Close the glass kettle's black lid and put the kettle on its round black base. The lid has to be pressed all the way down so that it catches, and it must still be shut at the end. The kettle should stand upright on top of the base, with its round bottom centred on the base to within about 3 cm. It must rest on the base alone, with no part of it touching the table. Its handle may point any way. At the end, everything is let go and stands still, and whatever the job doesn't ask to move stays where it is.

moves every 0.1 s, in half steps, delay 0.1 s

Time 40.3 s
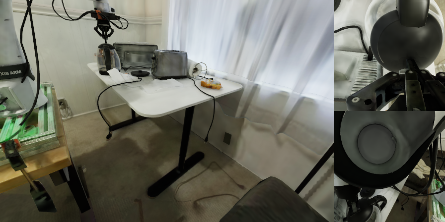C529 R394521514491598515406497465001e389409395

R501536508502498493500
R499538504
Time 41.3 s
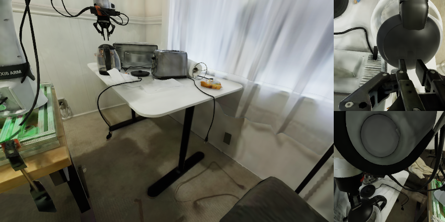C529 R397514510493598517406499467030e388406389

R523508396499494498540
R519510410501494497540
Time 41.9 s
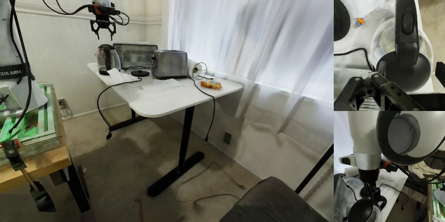C529 R401517495492599514406497467083e386402380

R511514464505496496507
R510510469506496498500
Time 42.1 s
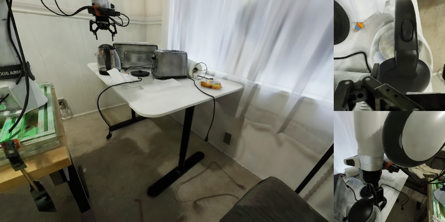C529 R401519493493599514406498467090e386402379

R509508471508496497500
R510506473508494497500
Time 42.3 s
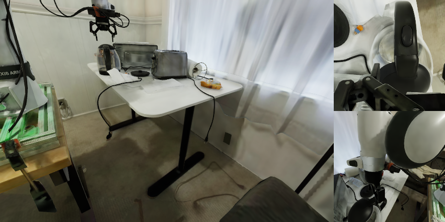C529 R402520492492599514406497467090e386402379

R510506473505494496500
R508504476505494496500
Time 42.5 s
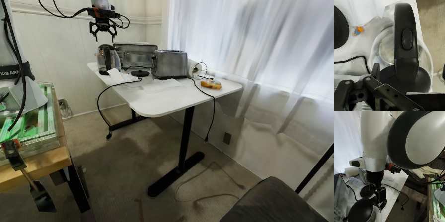C529 R402521490492599514406497467090e385401378

R508500480505496496500
R507498485505496496500
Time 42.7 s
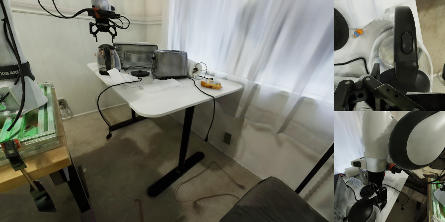C529 R402521490492599514406497467090e385401378

R506496487505496496500
R507496489505494496500
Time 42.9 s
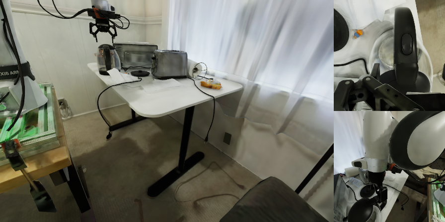C529 R402521489492599514406497467090e385401378

R505496490505494496500
R505496490505494496500
R505496490506496498500
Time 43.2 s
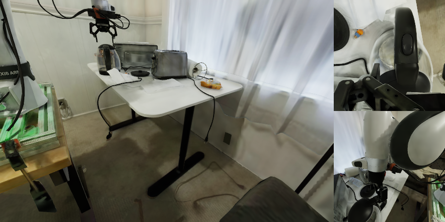C529 R403521489493599515406498466090e385401377

R501496491
R498498494
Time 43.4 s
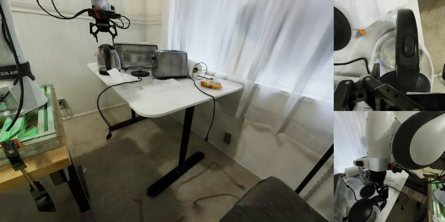C529 R404521488493599516406499465090e385401376

R496500499
R494500502
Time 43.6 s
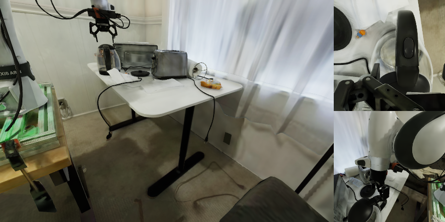C529 R403521487494598516406500465090e384401375

R498502505
R499502504
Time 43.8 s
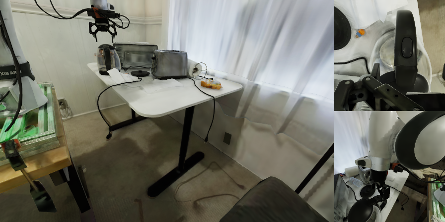C529 R403520488493598516407500464090e384400375

R501502504
R501502504
R501502504
R501502504
R499502504
R499502504
R499502504
R499502504
R499502504
R499502504
R499502504
hold
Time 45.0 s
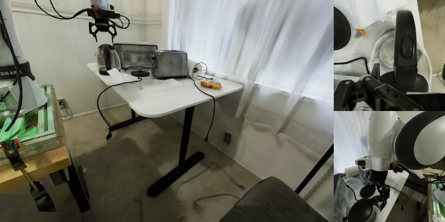C529 R403521488493598516406499465090e384401375

hold
hold
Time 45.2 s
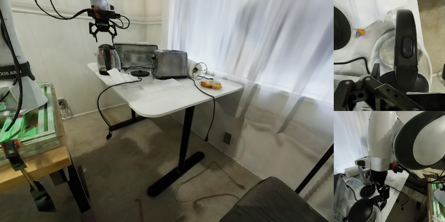C529 R403521488493598516406499465090e384401376

hold
hold
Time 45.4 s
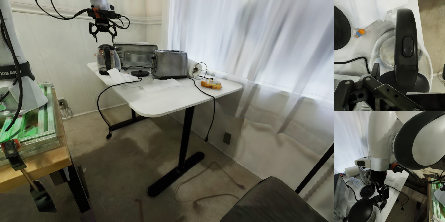C529 R403521488493598516406499465090e384401376

hold
R498524505499502498495
R495550510499502498495
R494568513499502498492
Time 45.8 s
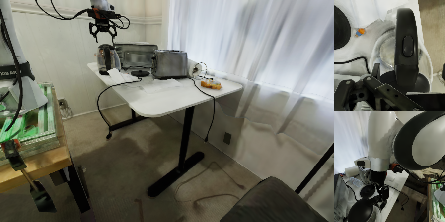C529 R403522489493598517407499465085e385401377

R495574510
R496568508
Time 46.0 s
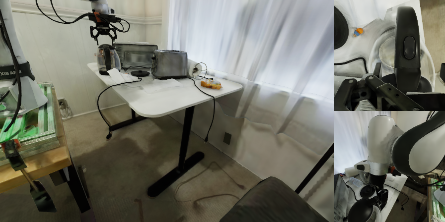C529 R402528490493598517407499464080e386402381

R498552505
R499538504499504498495
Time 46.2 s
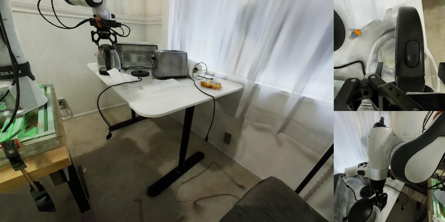C529 R402533490492598516407499464080e388404384

R499528504499504498495
R499522504
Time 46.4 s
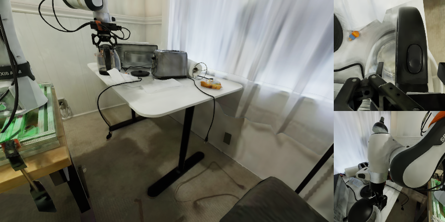C529 R402535491492598516407498464075e389405386

R499520504
R499518504
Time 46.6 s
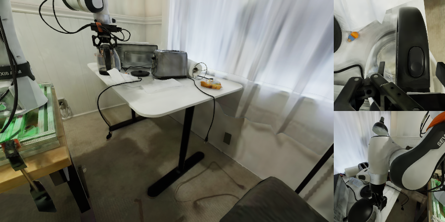C529 R402537491492598516407498464076e389405387

R499516504
R499516504
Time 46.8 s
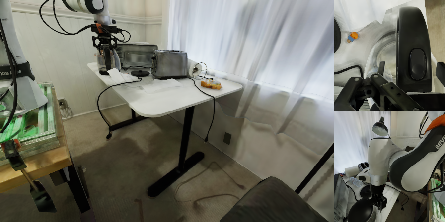C529 R402538491492598516407498464076e389406388

R499510503
R501504502
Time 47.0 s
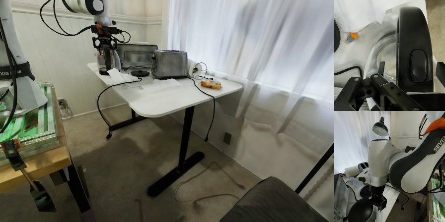C529 R402539491492598516407498464076e390406388

R501500502499502496490
R501498502499502496490
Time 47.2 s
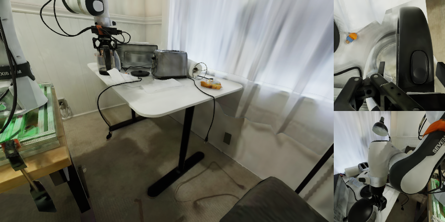C529 R402539491492598516407498464073e390406389

R500500500499502496492
hold
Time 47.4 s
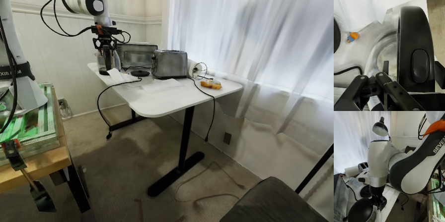C529 R402539492493598516406499465065e390406389

hold
hold
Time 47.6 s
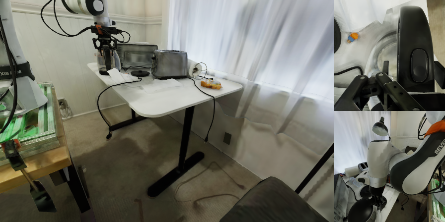C529 R402539492494599516406500465065e390406389

hold
hold
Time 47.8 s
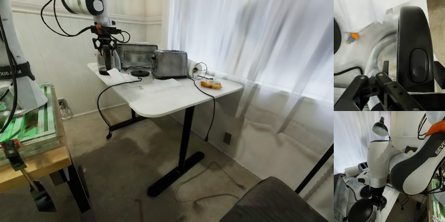C529 R402539492494599516406500465065e390406389

hold
hold
R499500498500500500460
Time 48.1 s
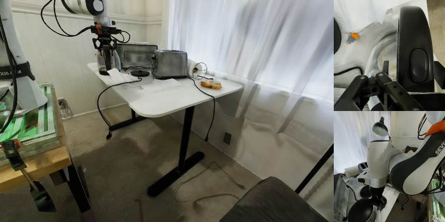C529 R402539492494599516406500465065e390406389

R499500498500500500460
R499500498500500500460
